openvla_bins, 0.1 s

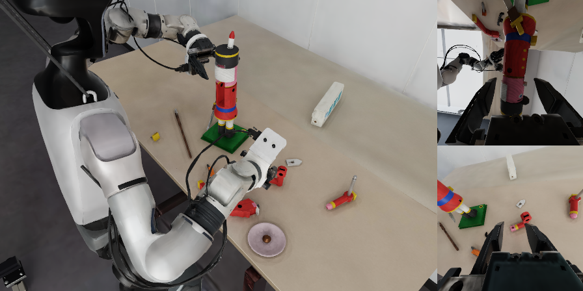R 106 41 733, 42 -11 90, 76 57 -29, 37. L -3 -184 829, 50 80 -35, 83 -32 45, 65. Camera 624, 0 -73 -69

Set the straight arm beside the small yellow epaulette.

135 132 127 126 134 130 118 128 127 128 123 125 125 211
